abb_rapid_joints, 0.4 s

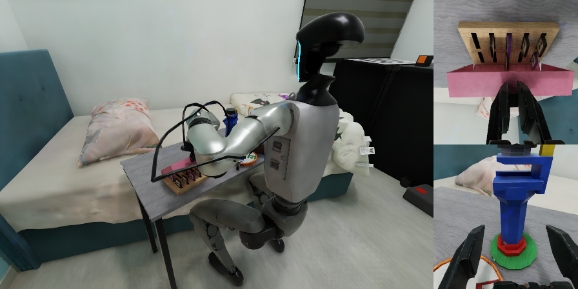R joints -38 -67 83 -22 45 -26 -43, 299 -59 188, 90 43 -4, 43 -90 0, 75. L joints 13 73 19 -34 49 -55 -58, 206 248 203, 46 6 -89, -9 100 3, 11. Camera -272 501 563, 70 -51 -49, -59 -81 0
T_ROB_R: MoveAbsJ [-38.1,-66.5,82.5,-22.2,45.1,-25.8,-43.4], vmax, fine, tool0;
T_ROB_R: g_MoveTo 75.2;
T_ROB_L: MoveAbsJ [12.6,72.7,19.0,-34.3,48.9,-54.9,-58.3], vmax, fine, tool0;
T_ROB_L: g_MoveTo 10.6;

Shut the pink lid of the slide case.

T_ROB_R: g_MoveTo 76.0;
T_ROB_L: MoveAbsJ [12.5,69.7,12.6,-33.5,53.1,-55.4,-57.2], vmax, fine, tool0;
T_ROB_L: g_MoveTo 6.9;
